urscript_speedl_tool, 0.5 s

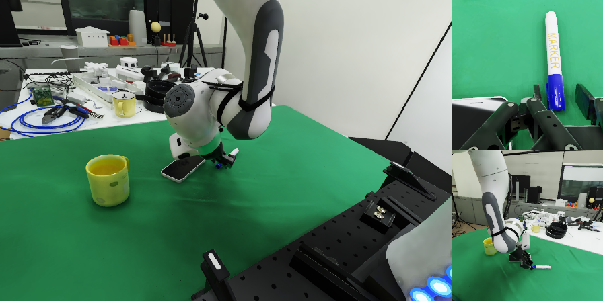R 42 439 629, 33 77 55, 86 0 -51, 44. Camera 459, 7 53 85, 99 -13 0

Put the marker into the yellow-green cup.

speedl(in_tool([0.000, 0.000, 0.000, 0.00, 0.00, 0.00]), a=5)
rq_move(127)
